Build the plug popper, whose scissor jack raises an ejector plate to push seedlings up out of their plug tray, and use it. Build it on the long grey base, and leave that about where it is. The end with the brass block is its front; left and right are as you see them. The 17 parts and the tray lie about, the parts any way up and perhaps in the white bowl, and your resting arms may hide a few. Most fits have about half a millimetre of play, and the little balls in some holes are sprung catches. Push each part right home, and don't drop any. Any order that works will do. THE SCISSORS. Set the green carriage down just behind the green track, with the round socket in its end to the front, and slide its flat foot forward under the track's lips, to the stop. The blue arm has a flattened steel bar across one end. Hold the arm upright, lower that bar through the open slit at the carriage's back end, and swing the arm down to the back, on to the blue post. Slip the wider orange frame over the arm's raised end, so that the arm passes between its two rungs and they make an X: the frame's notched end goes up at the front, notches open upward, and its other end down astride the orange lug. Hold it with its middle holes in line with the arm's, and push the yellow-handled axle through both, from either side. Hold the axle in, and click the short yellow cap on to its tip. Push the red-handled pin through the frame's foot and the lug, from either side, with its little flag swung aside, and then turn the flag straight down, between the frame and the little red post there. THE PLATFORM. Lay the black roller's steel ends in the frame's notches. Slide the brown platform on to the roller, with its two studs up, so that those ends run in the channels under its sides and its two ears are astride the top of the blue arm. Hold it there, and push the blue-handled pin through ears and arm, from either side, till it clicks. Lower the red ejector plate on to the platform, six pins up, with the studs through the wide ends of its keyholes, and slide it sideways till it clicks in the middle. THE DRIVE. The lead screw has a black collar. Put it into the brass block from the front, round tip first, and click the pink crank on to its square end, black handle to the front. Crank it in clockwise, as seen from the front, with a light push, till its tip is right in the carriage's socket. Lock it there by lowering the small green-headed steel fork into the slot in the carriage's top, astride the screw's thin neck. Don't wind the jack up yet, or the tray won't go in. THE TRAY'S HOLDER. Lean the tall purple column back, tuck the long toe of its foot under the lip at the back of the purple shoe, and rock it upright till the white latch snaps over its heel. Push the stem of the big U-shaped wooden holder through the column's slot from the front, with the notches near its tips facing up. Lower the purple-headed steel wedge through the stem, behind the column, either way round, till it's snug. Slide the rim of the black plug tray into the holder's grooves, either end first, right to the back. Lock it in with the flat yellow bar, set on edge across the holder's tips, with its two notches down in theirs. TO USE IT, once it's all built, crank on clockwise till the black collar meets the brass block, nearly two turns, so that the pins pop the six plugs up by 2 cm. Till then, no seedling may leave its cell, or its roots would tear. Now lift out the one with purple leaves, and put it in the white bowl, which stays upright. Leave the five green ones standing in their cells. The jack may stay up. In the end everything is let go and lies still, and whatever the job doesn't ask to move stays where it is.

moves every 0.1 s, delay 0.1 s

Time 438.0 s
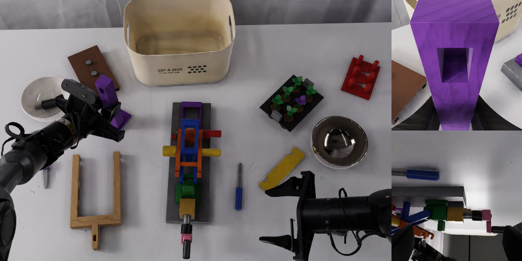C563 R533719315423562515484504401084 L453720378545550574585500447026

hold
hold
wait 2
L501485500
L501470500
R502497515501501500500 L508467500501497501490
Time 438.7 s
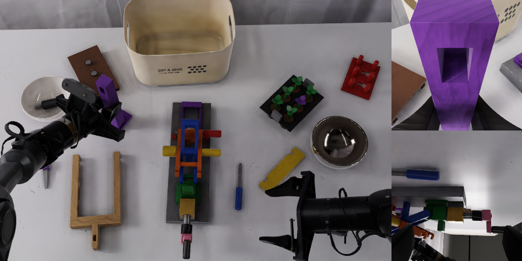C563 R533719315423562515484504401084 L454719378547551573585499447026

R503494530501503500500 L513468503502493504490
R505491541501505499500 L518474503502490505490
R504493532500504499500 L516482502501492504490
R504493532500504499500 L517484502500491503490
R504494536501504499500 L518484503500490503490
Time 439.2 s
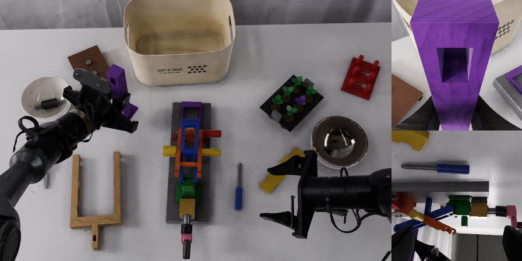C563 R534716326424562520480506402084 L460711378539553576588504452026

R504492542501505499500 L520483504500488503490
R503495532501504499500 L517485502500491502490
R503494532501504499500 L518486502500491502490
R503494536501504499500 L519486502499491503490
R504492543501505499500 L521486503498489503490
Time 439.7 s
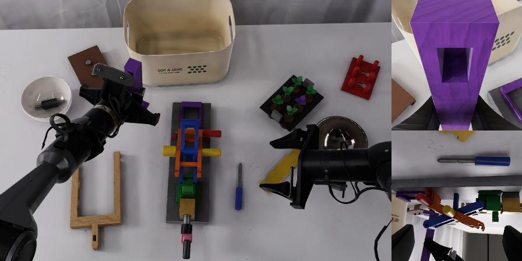C563 R535713340425561525474507404084 L468707380527556579593507464026

R503494533501505499500 L518491501498492502490
R503494532501505499500 L518496500496491502490
R502492536501505500500 L520497500495490502490
R502490543501506500500 L522497501493488502490
R502493533501505500500 L518496499495492501490
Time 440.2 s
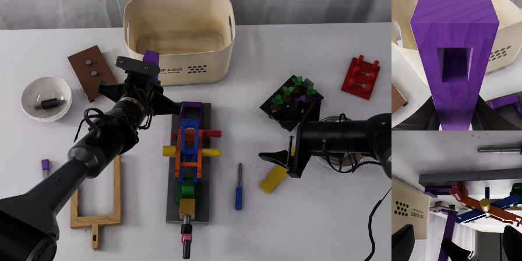C563 R536710355426560530468508406084 L476705381515559579597507476026

R501493533501505500500 L518498498494492501490
R501492536502505500500 L520499499493491500490
R501490541502506500500 L521499500492490500490
R501491533502505500500 L519499497493492500490
R500492529502505500500 L516500496494494500490
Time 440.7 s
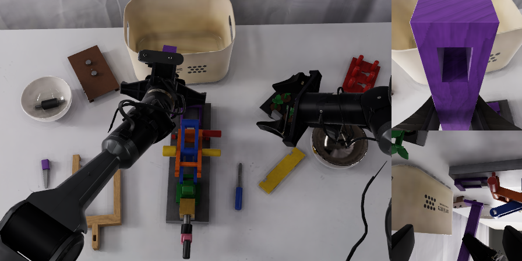C563 R536707370427558536461508408084 L485705382506566575599504488026

R500493525502504501500 L513499497495495499490
R500493524501504501500 L511499498495495499490
R500494520501503500500 L510499498496496499490
R499495517501503500500 L509498498496497500490
R499496514 L507498498497498500490
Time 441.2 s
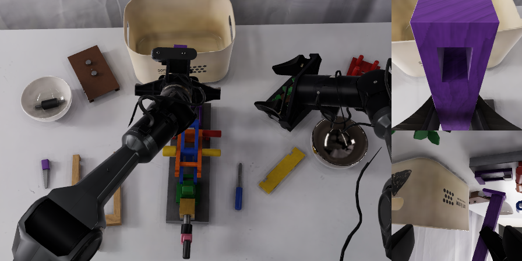C563 R536705379428557540457508410084 L491706383502571571600501496026

R499496512501502500500 L506497497
R499496512 L505497497498499500490
R499496511502502500500 L506497498498499500490
R499496511 L506497498498499500490
R499496509 L505497497
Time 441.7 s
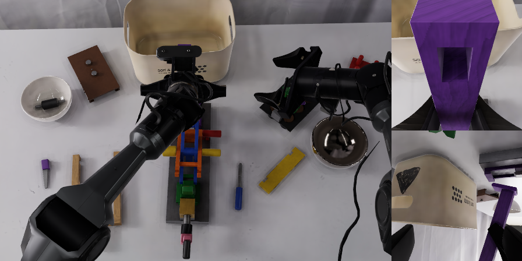C563 R536704383428556542455508411084 L493707383501573569600500499026

R499496507 L503497497
R499497504 L501496497
R499498503 L501496498
R499499503 L501496498
R499498503 L501496498
R499498503 L501496498
R499498503 L501496498
R499498503 L500496498
R499498503 L501496497
R499499502 L501495497
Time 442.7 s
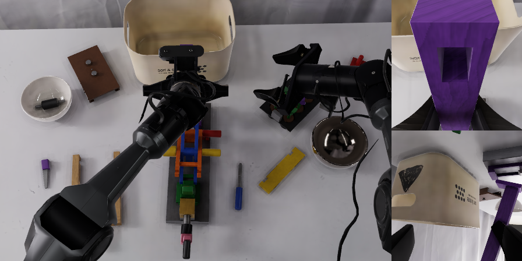C563 R535703384428555542455509411084 L494707383500574568600500500026

L501495498
L500496498
L501496498
L501496497
L500496498
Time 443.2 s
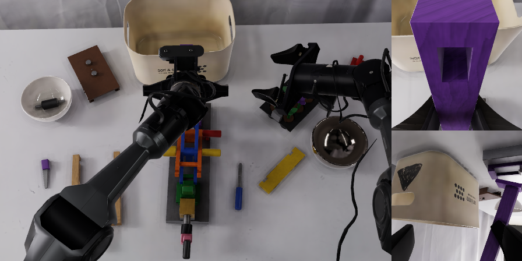C563 R535703384428555542455509411084 L494707383500574568600500500026

L500496498
L501496498
L501496497
L500496498
L500496498
L501495498
L501496498
L500496498
L500496497
L501496497
L501496498
L500496498
L500496498
L500496497
L500496497
L501496498
L500496498
L500496497
L501496497
L501496498
L500496498
L500496497
L501496497
L500496498
L500496497
L501496497
L500496498
L500496498
L501496497
L500496497
L500496498
L500496498
L501496497
L500496497
L500496498
L500496498
L500496497
L500496497
L501496498
L500496498
L500496497
L501496497
L500496498
L500496498
L500496498
L500496497
L500496497
L500496498
L501496498
L501496498
L500496498
L501496498
L501496498
L501496498
L501496498
L501496498
L501496498
L501496498
L500496499
L500496499
L500497500
L499498500
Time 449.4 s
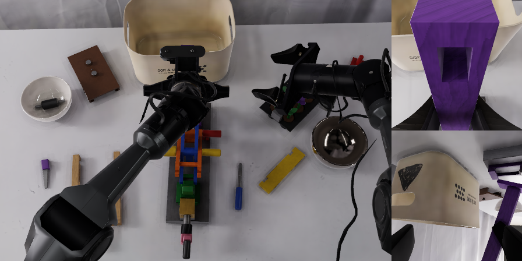C563 R535703384428555542455509411084 L494706382500574568600501499026

L499498500
hold
L501502502497500500490
L503506503495500500490
L503509504494500500490
L502511503495500500490
L500512503495500501490
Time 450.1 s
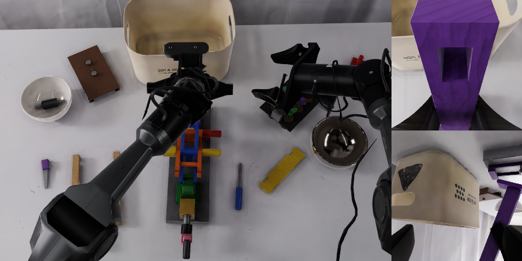C563 R535703384428555542455509411084 L496706382502576565600500498026

L499512505495500501490
L498512506495500501490
L498512506495499501490
L497510504496499501490
L497507503
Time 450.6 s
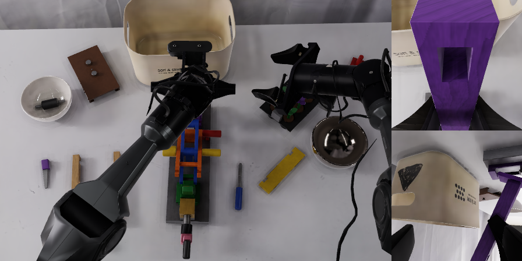C563 R535703384428555542455509411084 L498709383502580560600500497026

L496505502
L496504503
L496504503
L496504503
L496503503
L496504503
L496504503
L496504503
L496504503
L496504503
L496504503
L496504503
L496503503
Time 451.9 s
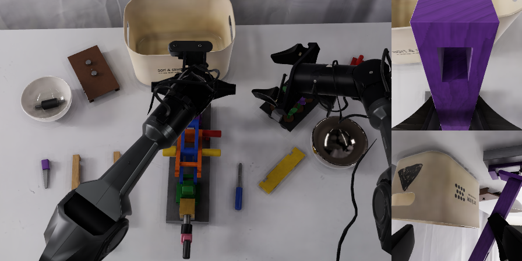C563 R535703384428555542455509411084 L498710383501581559600500497026

L498502502
hold
hold
hold
L498499497503501499490
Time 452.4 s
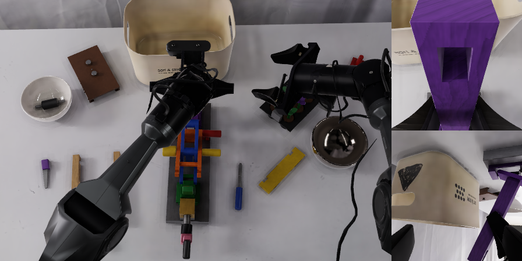C563 R535703384428555542455509411084 L497711384501581559600500498026

L497498495506502499490
L497496496507502499490
L500495502504501499490
L502498505499501500490
L502499506496501500490
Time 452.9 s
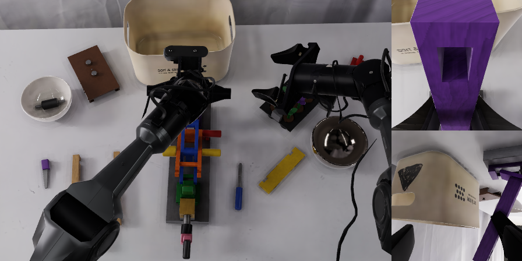C563 R535703384428555542455509411084 L496711383502579562600500496026

L500501503496500500490
L499503501497500501490
L499502500
hold
hold
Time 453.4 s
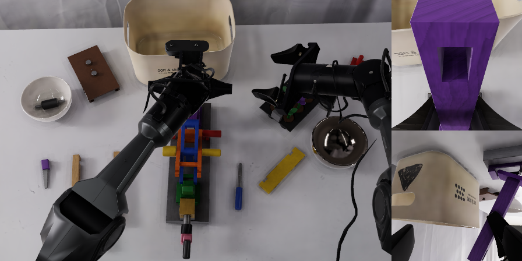C563 R535703384428555542455509411084 L496711384502581559600500496026

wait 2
L501503500
L501506500
L501509500500501500490
L501510501
L501507501
L501503501
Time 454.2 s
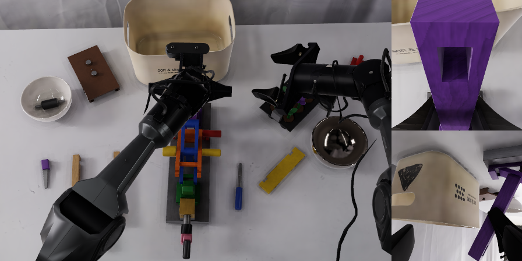C563 R535703384428555542455509411084 L496713384502581558600500495026

L501502501
hold
hold
hold
hold
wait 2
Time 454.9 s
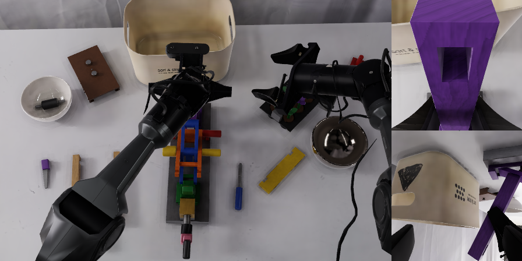C563 R535703384428555542455509411084 L496713384503581558600500495026

hold
hold
hold
L500502500504500499490
L501502500509500498490
L501503499512500498490
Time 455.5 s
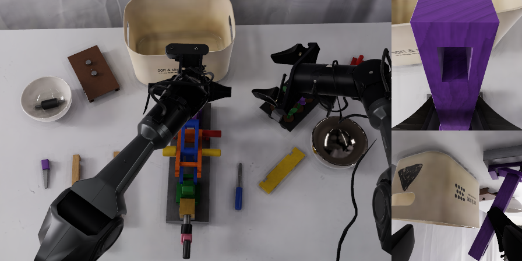C563 R535703384428555542455509411084 L496713384503580560600500495026

L501503499514500499490
L501503499514500499490
L501504496512500499490
L501504496510501500490
L501504498506501500490
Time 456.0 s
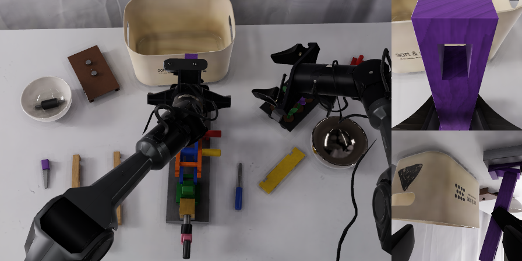C563 R535703384428555542455509411084 L496713382503568573600499496026

L501503500503501501490
L501503500
L501503501
L501503501
L501503501
L501503501
L501503501
L501503501
L501503500
L501503500
L501503501
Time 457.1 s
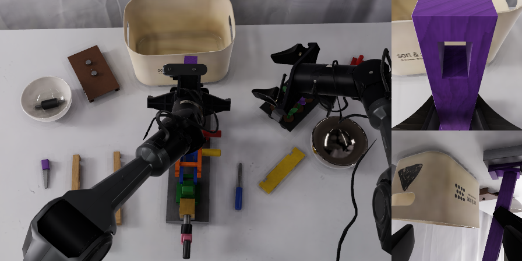C563 R535703384428555542455509411084 L496713382503565576600499496026

L501503501
L501502500
L501503497505500500490
L500505495509500500490
L499506493512499500490
L499506492512499500490
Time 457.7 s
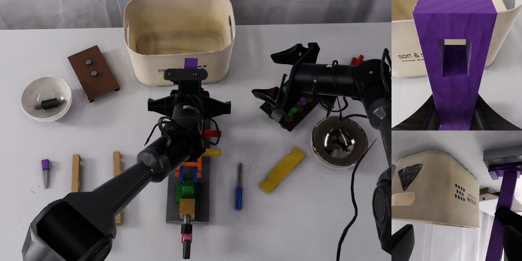C563 R535703384428555542455509411084 L496713381503560580600500496026

L499506494508500500490
L499506494508500499490
L499506494508499500490
L499506494507499500490
L498505496505499501490
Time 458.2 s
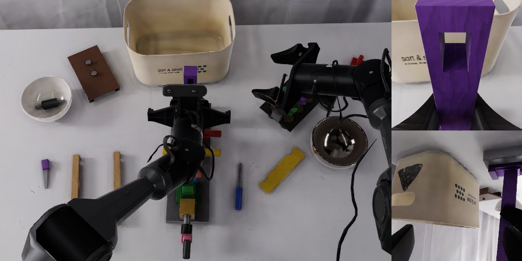C563 R535703384428555542455509411084 L496714379503548588600500497026

L498505498
L498505499
L498505499
L498503500498499501490
L498501500496499501490
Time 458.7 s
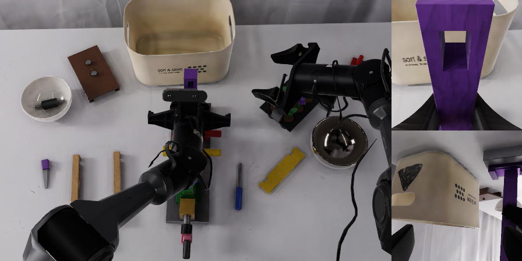C563 R535703384428555542455509411084 L496714378503545589600500497026

L498501500496499501490
L498501499
L498502498
L498502498
L498502498
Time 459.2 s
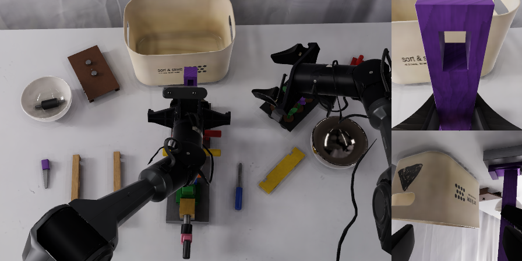C563 R535703384428555542455509411084 L496714379503547588600500497026

L498502498
L498502499
L498502499
L499502498
L499502498
L499502498
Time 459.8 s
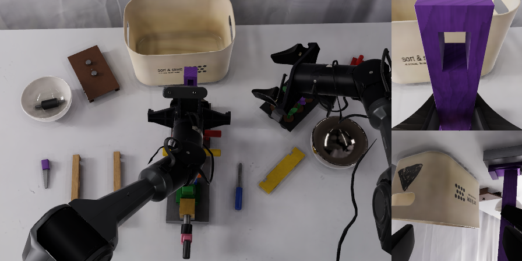C563 R535703384428555542455509411084 L496714379503547588600500497026

L499502498
L499502498
L500503496501500500505
L500505493502500500500
L500506490503500500500
L500506491
L501505492
L501505494
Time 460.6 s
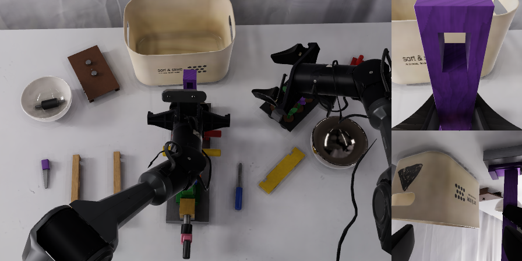C563 R535703384428555542455509411084 L496714378503544590600499497026

L501505494
L501505495
L501503497
L500501500
hold
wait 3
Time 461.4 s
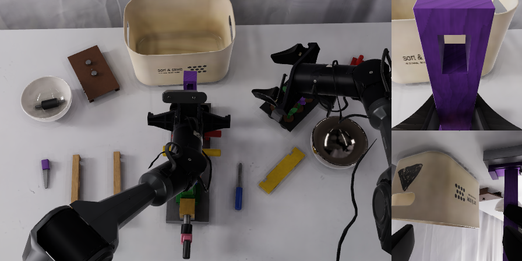C563 R535703384428556542455509411084 L496714378503545589600500497026

L501501500500500500514
L501501500500500500512
L500500500500499500507
L497494502
L496490503502498498500
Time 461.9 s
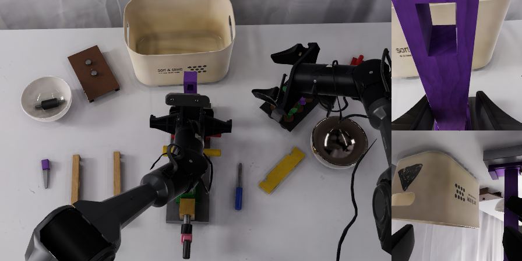C563 R535703384428556542455509411084 L497717377504547588600502494037

L496489503503497498500
L496489504503497498500
L496488504503497498500
L496488504503497498500
L496488504503497498500
L496488504503497498500
L496488504503497497500
L496489504503497498500
L496488504503498498500
L496489504503498498500
L496489504503497498500
L497489504503497498500
L496488504503498498500
L496489504503498498500
L494473493503497498500
L492458483503497498500
L486457479502498502500
L482464482501498506500
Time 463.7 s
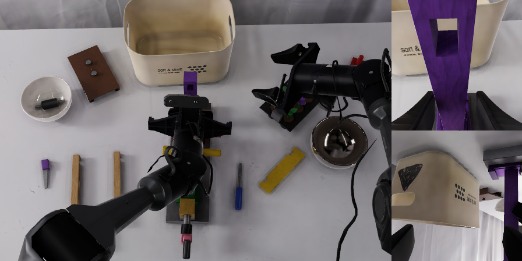C563 R535703384428556542455509411084 L497712373505548588600501494037

L479475486500498508500
L481483490500498507500
L482487494500498507500
L483488498500498507500
L483489499500498507500
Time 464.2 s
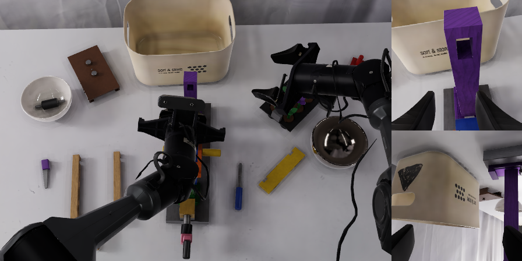C563 R535703384428556542455509411084 L492706367501551586599511492037

L483490500501498507500
L483490501501498506500
L482490501501498506500
L482490502500497505500
L484490503501496503500
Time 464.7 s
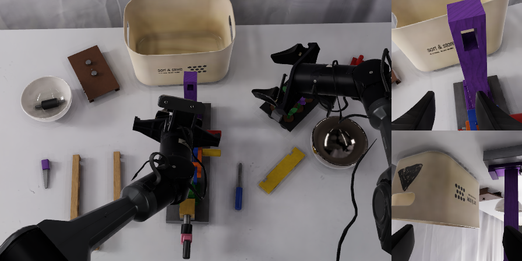C563 R535703384428556542455509411084 L489706365499553585597521488037

L487490504502496501500
L490489504502496500500
L490489504502496499500
L490489504503496499500
L491489504503496499500
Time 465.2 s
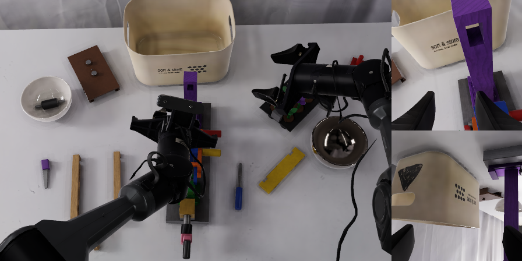C563 R535703384428556542455509411084 L488706365497554584596523488037

L491489504503496499500
L491489504503496499500
L491489504503496499500
L491489504503496499500
L491489504503496499500
L493491504503497499500
L495494503
L498497502
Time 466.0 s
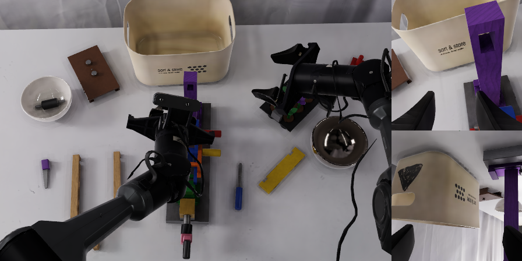C563 R535703384428556542455509411084 L486704366495553585597523491037

L499498501
hold
L487499498497501508495
L476499497493503515495
L466500496490505521494
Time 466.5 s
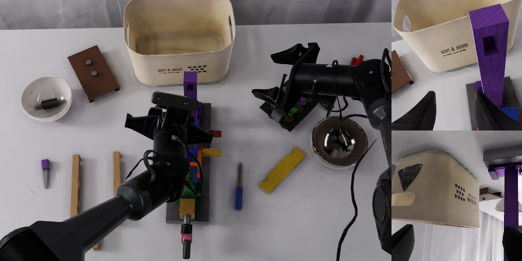C563 R535703384428556542455509411084 L484703366494553585596526490034

L462502495488505522500
L462504495487506522500
L462505496486506521500
L462507498485507520500
L461508500484508519500
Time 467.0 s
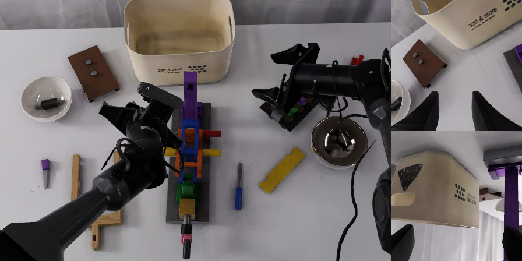C563 R535703384428556542455509411084 L469703364483563575584550477030

L461508503483509517500
L462507506483510516500
L462507509483511514500
L463509511482512512500
L475509509487509508500
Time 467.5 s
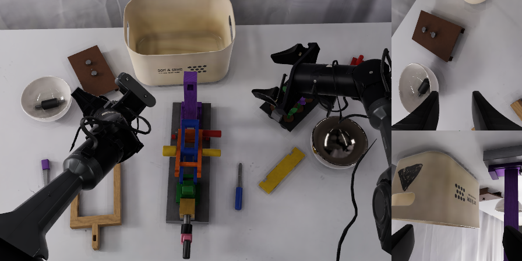C563 R535703384428556542455509411084 L451706365475575561567559454030

L476513511487510506500
L474515514486511505500
L478513514488511504500
L474515515488511503500
L473516517488513502500
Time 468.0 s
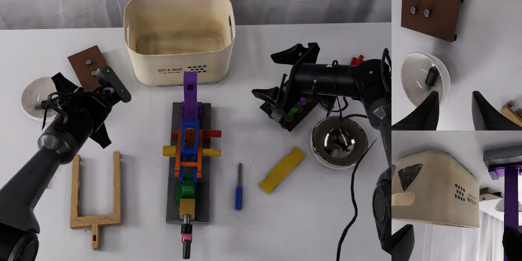C563 R535703384428556542455509411084 L438710368474584548555553436030

L474515518489513502500
L473517519490514501500
L474517520491515500500
L475517520493515499500
L484513515495511499500
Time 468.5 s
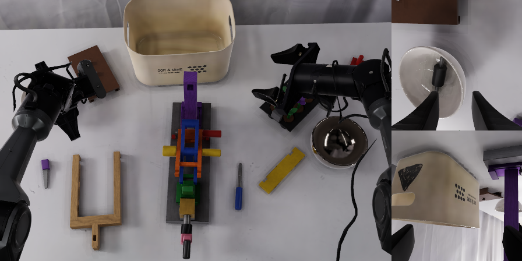C563 R535703384428556542455509411084 L425717375480590538541543420030

L488511513497509498500
L490509513498509498500
L490508513498509498500
L490507511498507498500
L493506509499506498500
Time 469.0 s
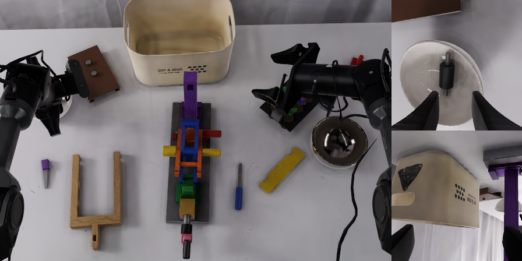C563 R535703384428556542455509411084 L419721379486592535531538413030

L495505508499505498500
L496505508500505499500
L496505508500504499500
L496505508500504499500
L497504508500503498500
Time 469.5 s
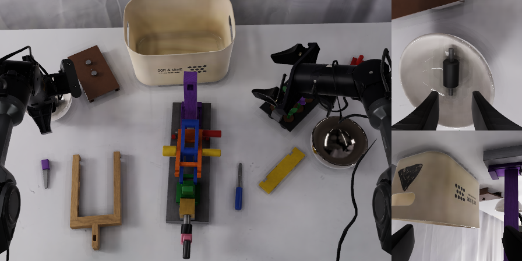C563 R535703384428556542455509411084 L415723381489593534526536411030

L500503506500503498500
L501502504
L502502503
L502501504
L502501504
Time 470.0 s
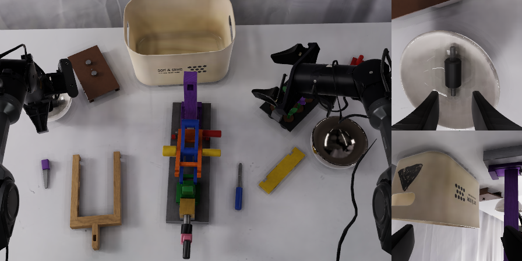C563 R535703384428556542455509411084 L414723382490594534524535410030

L502501504
L502501503
L503501503
L502502503
L502502503
L502501503
L502501503
L502502503
L502501503
L502501503
L502501503
L502502503
L502501503
L502501503
L502501503
L502501503
L501501503
L501501503
L501500502
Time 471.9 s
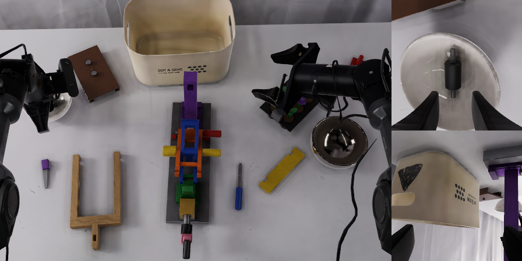C563 R535703384428556542455509411084 L415724382491594534525535410030

L501500502
L500499502
L500499502
L500499502
L500499502
L500499502
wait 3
L499511507497500500500
L497520511495500499500
L497521508494500499500
L498521503493499499500
L499518502494500499500
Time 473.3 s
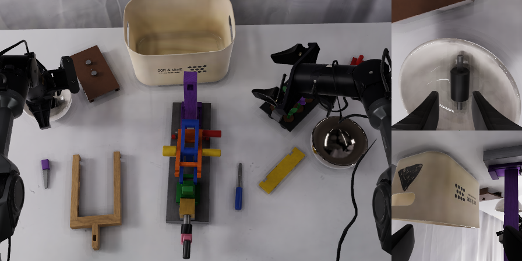C563 R535703384428556542455509411084 L414729386492595531525532409030

L499516502495500499500
L499514501495500499500
L499509499496500499500
L500507498497500500500
L500507498497500500500
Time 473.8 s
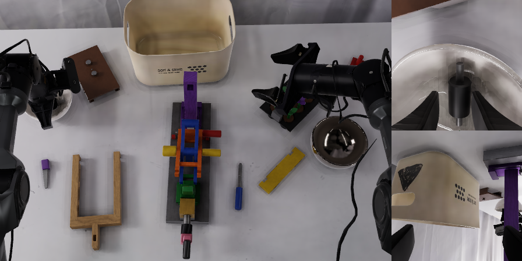C563 R535703384428556542455509411084 L413734388493596527525528407030

L500508499497500500500
L500510499497500500500
L500509499497500500500
L500506498
L500503497
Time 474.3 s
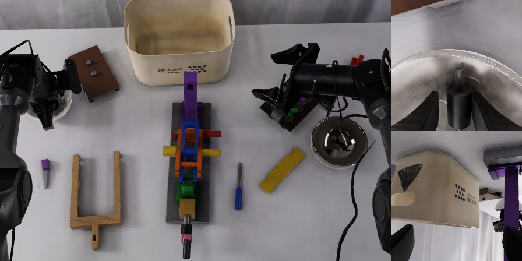C563 R535703384428556542455509411084 L413738389494597525526526407030

L501501497
L501500497
L501500497
L500500497
L500500497
L501501496
L501501496
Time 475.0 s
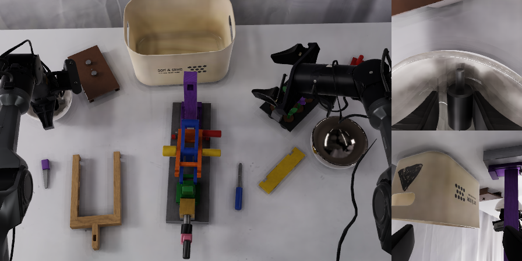C563 R535703384428556542455509411084 L413738389494597525526526407030

L500501496
L500501496
L500501496
L501501496
L501501496
L501501496
L501501496
L500501496
L500501496
L500501497
L501501497
L500501497
L500501498
L500501498
L500501497
L500500498
L500501498
L501501498
L500500498
L501500498499500500471
L500500498499500500471
L500500498499500500480
